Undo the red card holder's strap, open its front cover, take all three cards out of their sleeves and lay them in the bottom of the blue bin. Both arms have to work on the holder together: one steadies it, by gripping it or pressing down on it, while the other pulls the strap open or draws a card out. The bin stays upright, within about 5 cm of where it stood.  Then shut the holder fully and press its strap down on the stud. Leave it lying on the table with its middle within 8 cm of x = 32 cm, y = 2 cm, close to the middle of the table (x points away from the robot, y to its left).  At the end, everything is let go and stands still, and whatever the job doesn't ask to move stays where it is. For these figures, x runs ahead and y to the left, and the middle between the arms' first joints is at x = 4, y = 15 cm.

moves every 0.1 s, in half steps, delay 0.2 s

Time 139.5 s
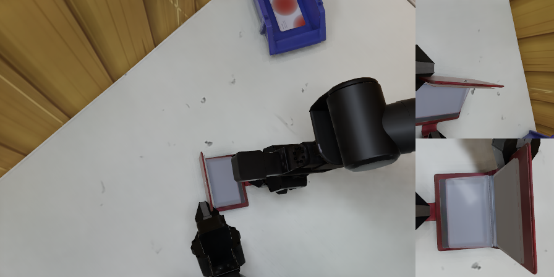C579 R516744277459591493484501599000e612662291 L493736263476564573595500531000e461685152

R527488507502500494500 L538518502498506499500e527514504
R537500507503500490500 L521516498
R535504505501500491500 L511514498
R527504504502500494500 L511510498
R522502503502498494500 L511510498
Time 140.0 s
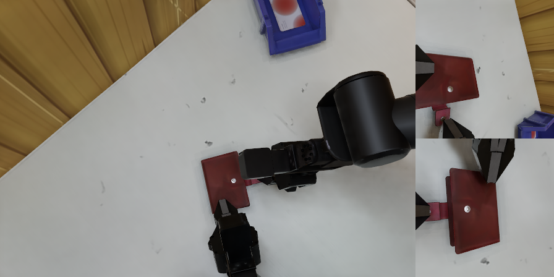C579 R521741278463592493484500599000e614659292 L502738264481564574597500525000e464687154

R519502501501498496500 L508508499
R514500500501500496500 L507508497
R507504497 L503506502502500501500
R501508498 L501506508504500501500
R501512498 L502506511504500501500
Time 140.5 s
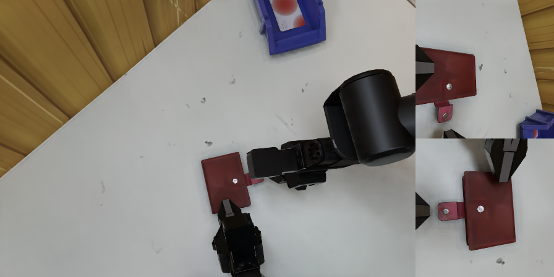C579 R526742279467594495484500599000e616658292 L503739264481564575597500525000e465688155

R501514498 L500508510503500502500
R500508497 L501506506
R500504497
hold
hold
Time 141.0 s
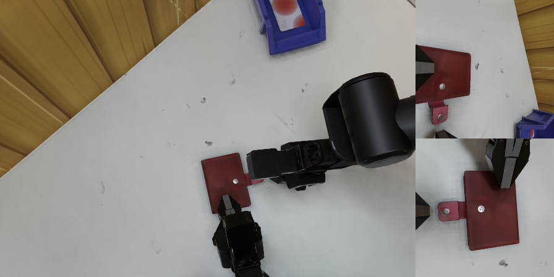C579 R526744279467594495484500599000e615658292 L503740266480562576597500525000e467689155

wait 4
R497508500499492502500 L504504498500494500500
R495518504499486502500 L508510496501488498500
R495514507500492500500 L509512494500492497500
R492508504 L506512495
R490502500 L503510495
R491500499 L502510494
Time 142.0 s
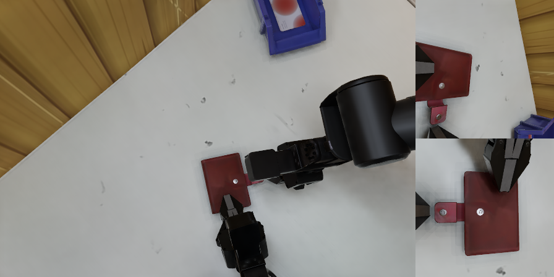C579 R525747279466594492478501597000e614658293 L504741267477561576595499530000e469690156

R494496501 L502510494
R497490500 L502510494
R494486501 L502510494
R490482500 L502510494
R487480501 L502510494
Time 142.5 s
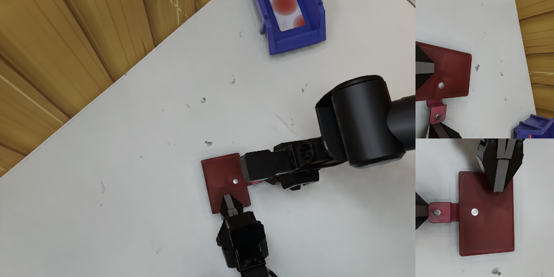C579 R524747279467594491478501598000e613659293 L504741267476560576595499530000e469690156

R483478500 L502510494
R477476498 L502510494
R473478496 L502510494
R473482496 L502510494
R472486498 L502510494
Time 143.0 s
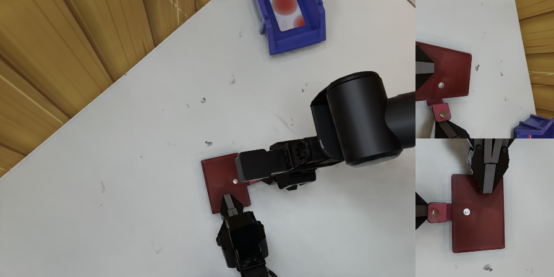C579 R520742278467594491478501598000e611661293 L504741267476560576595499530000e469690156

R471490496 L502510494
R471494496 L502510494
R471498496 L502510494
R471500496 L502510494
R468500497e467508508 L502510494
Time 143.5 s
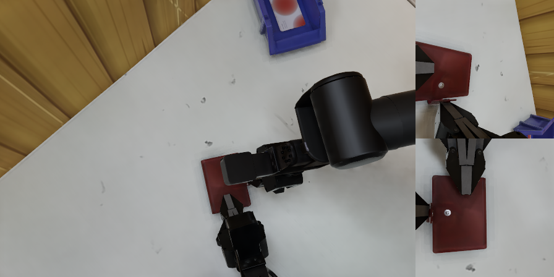C579 R515741277467594491478501597000e605665293 L504741267476560576595499530000e469690156

R466502496e463508511 L502510494
R463502496 L502510494
R469500495 L502510494
R480500498 L502510494
R487506501 L502510494
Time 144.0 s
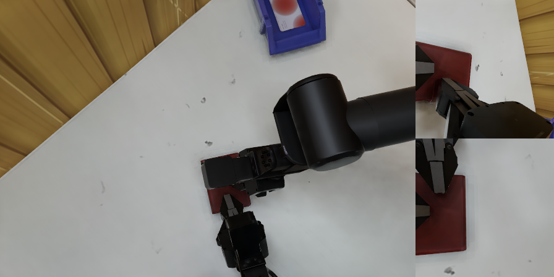C579 R507741275466594491478501597000e598668293 L504741267476560576595499530000e469690156

R492512501e486494510 L502510494
R494508501e489490512 L502510494
R494506501 L502510494
R494506501 L502510494
R494494501 L502496494
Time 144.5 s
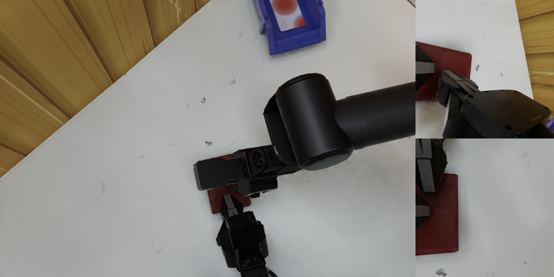C579 R505742275467594491477501597000e595668294 L504741267476560576595499530000e469690156

R494482501 L502484494
R497484500 L501486496
R499492502 L497492500
hold
hold
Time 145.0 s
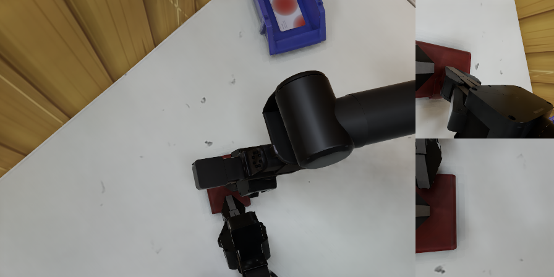C579 R504740275466594492478501598000e595667295 L505739266477561576596499530000e468689155

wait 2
R513478509500500500527 L476478483497490500540
R526460518500500503527 L451456465496482499540
R528452527502500504540 L445446461497478498540
R528452522500500503532 L446446459497478498540
R520462517500500503540e527456521 L470468476500488497540
R514478512500500503535e518462520 L492490494501496498527
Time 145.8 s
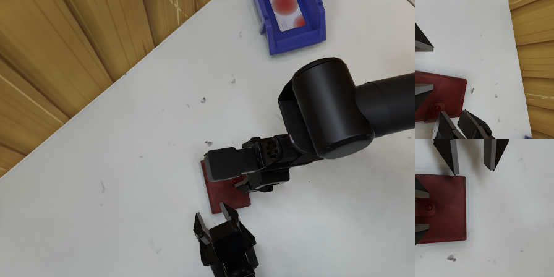C579 R509731278465593491478501597045e600662297 L493729258466564569590500544053e466688150

R509484511502500501522 L503502500500500500512e512504494
R508488506500500500509 Le512504494
R504488508
R505488506
R505486506
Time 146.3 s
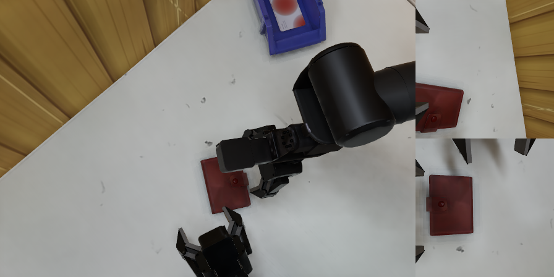C579 R512728280464593491478501598079e604656300 L492728257465564568589500545079e466687147

R504488505e507478510
R502494504e504482508
R499498504
hold
hold
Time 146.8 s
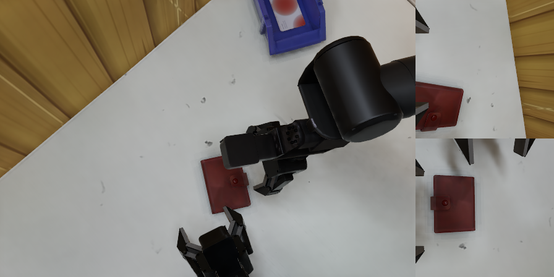C579 R513725281464593491478501598079e605653301 L492728257465564568589500545079e466687147

hold
hold
hold
hold
hold
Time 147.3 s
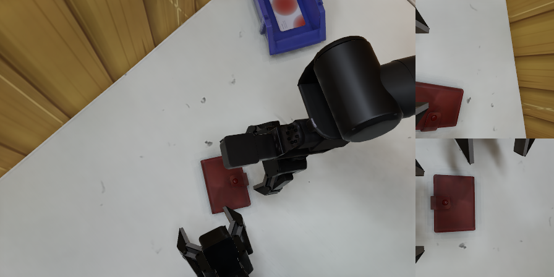C579 R513725281464593491478500597079e605653301 L492728257465564568589500545079e466687147

hold
hold
hold
hold
hold
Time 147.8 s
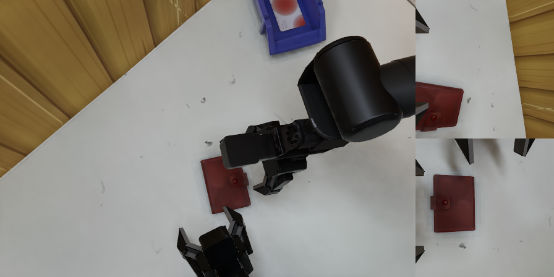C579 R513725281464593491478500597079e605653301 L492728257465564568589500545079e466687147

hold
hold
hold
hold
hold
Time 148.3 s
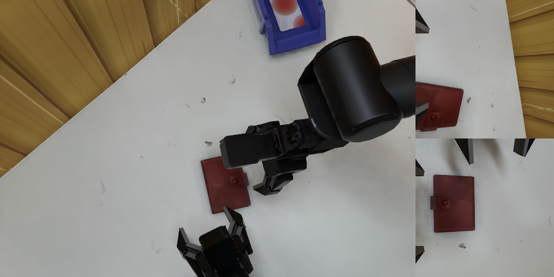C579 R513725281464593491478500597079e605653301 L492728257465564568589500545079e466687147

done
